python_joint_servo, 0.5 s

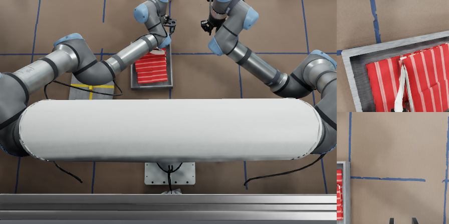R joints 55 -45 101 -115 125 43, 568 -214 302, -1 0 -100, 3 -100 0, 27. L joints -46 -166 -33 -81 -130 59, 612 83 91, -37 15 -92, -91 13 39, 12. Camera -155 -6 1602, 25 1 -97, -1 -100 -1
right.servo_j([0.964, -0.792, 1.769, -2.004, 2.178, 0.756])
right.gripper.move(0.027)
left.servo_j([-0.798, -2.892, -0.585, -1.420, -2.267, 1.025])
left.gripper.move(0.012)

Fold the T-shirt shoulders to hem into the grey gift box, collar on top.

left.servo_j([-0.808, -2.950, -0.456, -1.477, -2.280, 1.058])
left.gripper.move(0.000)
